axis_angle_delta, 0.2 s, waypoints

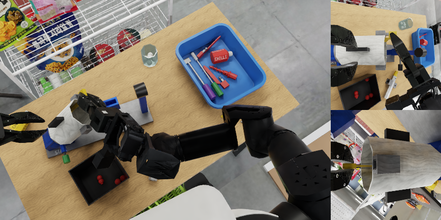R 582 -1 187, 93 13 -35, 17 68 71, 11. L 555 144 209, -17 -70 -69, -97 24 -1, 26. Camera 137 6 1077, 28 -19 -94, -57 -82 0

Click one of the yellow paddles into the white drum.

right position: 0.3 0.6 -0.7; rotation: 0.38 -0.06 -0.92 0.1; gripper: 0.0
left position: 0.0 0.0 0.0; rotation: -0.50 -0.45 -0.74 0.1; gripper: 2.7
